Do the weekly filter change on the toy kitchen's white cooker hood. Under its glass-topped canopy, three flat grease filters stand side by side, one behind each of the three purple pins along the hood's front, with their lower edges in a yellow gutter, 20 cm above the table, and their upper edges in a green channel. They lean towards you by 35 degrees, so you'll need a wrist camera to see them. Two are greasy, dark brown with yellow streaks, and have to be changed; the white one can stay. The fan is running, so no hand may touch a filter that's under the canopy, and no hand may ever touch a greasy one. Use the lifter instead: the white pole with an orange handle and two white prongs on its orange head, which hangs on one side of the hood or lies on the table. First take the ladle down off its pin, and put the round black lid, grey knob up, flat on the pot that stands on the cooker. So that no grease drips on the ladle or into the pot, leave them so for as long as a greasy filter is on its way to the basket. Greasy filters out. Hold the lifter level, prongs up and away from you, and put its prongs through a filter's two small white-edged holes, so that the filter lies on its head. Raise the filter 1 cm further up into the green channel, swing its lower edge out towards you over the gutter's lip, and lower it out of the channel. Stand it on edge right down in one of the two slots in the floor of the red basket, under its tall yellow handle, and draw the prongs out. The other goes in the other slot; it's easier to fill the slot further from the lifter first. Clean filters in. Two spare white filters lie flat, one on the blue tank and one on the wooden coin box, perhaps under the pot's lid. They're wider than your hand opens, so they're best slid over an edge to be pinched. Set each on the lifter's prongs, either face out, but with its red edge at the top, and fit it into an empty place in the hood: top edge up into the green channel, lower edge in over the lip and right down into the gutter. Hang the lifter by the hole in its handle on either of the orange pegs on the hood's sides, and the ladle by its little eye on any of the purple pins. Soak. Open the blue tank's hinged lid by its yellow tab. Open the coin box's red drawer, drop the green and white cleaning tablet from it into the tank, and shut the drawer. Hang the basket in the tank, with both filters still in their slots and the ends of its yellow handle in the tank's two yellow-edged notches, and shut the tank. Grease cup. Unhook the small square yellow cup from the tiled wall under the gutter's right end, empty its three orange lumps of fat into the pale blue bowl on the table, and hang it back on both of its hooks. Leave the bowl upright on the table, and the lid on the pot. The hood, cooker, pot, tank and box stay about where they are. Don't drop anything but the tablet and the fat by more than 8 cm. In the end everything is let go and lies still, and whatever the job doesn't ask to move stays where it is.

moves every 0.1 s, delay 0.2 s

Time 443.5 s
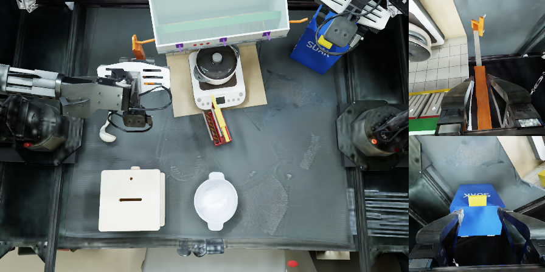C579 R579668349496600495414499551055 L464670332499577564400498501017

L509498505
L509500504
L509501504
L507498504
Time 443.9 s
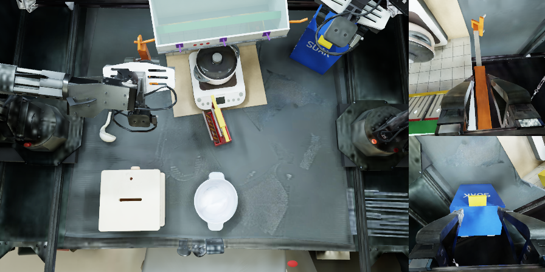C579 R579668349496600495414499551055 L467671332499577564400498501017

L504497504
L501497502501499499490
L499497500501501500490
L498497500
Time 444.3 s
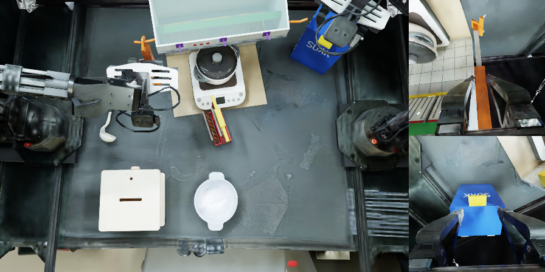C579 R579668349496600495414499551055 L468672332499577564400499501017

L499497500
L499497501
L499497501
L499497501
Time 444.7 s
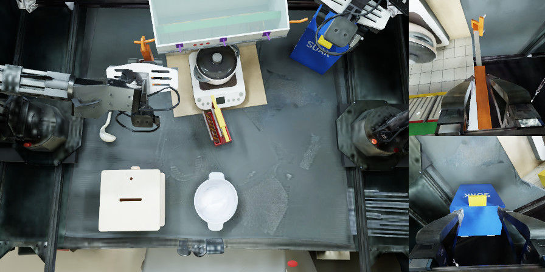C579 R579668349496600495414499551055 L467672332499577564400498501017

L499497501
L499497500
L500497501
L499497501
L500496501
L499497501
L499497501
L499497501
L499497501
L499497501
L499497501
L500497501
L500498501
L500498501
L500498501
hold
L500498501
L500498501
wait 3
L500502502500499500490
L499506503
L499507503500498500490
L498509502
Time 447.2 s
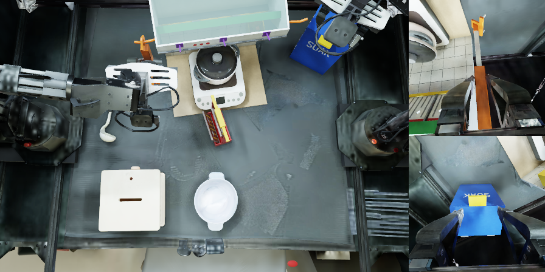C579 R579668349496600495414499551055 L468671333500577564400499502017

L498508503500497501520
L498507502500498501520
L498506502500498501515
L499505501
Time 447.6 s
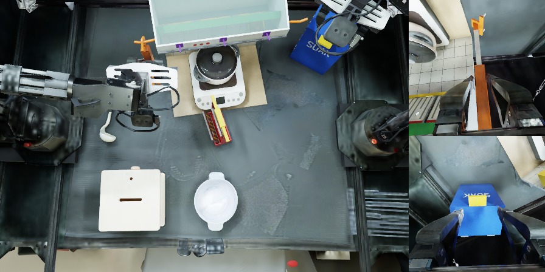C579 R579668349496600495414499551055 L467672333500577564400499501033

L498505501
L498506501
L498505501
L501492491499500500500
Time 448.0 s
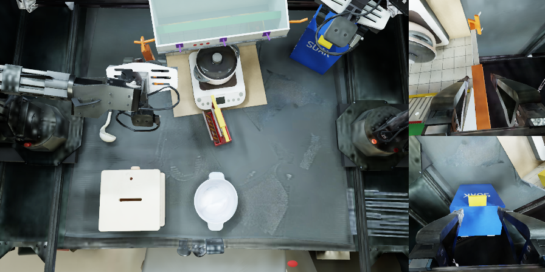C579 R579668349496600495414499551055 L467672333500577564400499500035

L503480481499501499500
L503472474
L501470471
L485490479501509504500
L471508485503517508500
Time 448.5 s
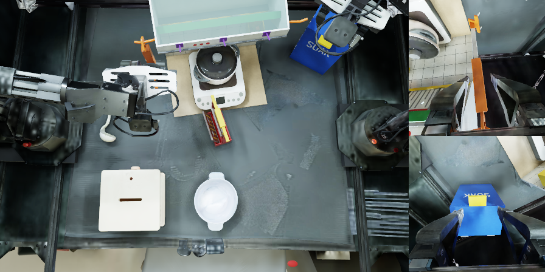C579 R579668349496600495414499551055 L467664326500577564400499501035

L463521495505521509500
L463526500506522508500
L472528507508524506500
L479527510510526504500
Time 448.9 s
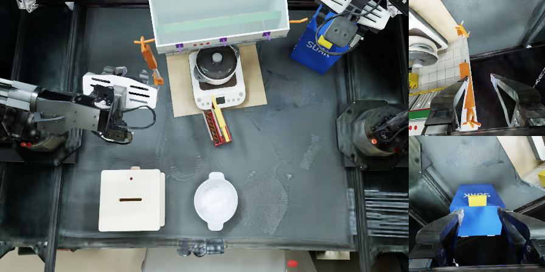C579 R579668349496600495414499551055 L456667324509574567403491523035

L489526513511528501506
L496524515512529500506
L503522513513530500505
L505521510513531501500
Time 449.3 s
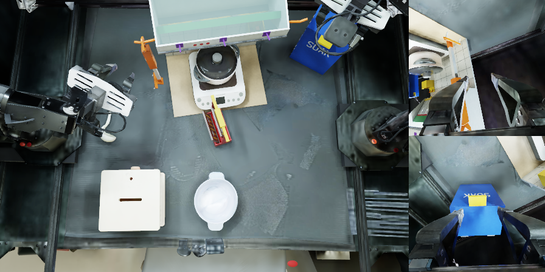C579 R579668349496600495414499551055 L452674328532565569416485552040

L507520504513532502500
L508519501513532503500
L509516496514531504500
L510512493514529504500
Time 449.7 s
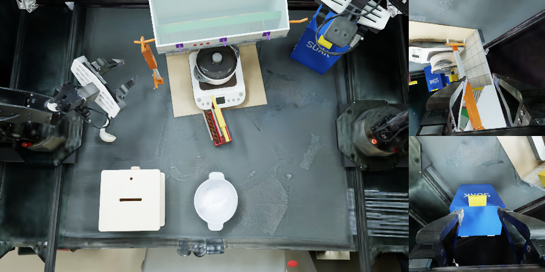C579 R579668349496600495414499551055 L455679331558554561441476577042

L507515487514530507500
L504518484513530509500
L500522483512529512500
L499522482511527514500
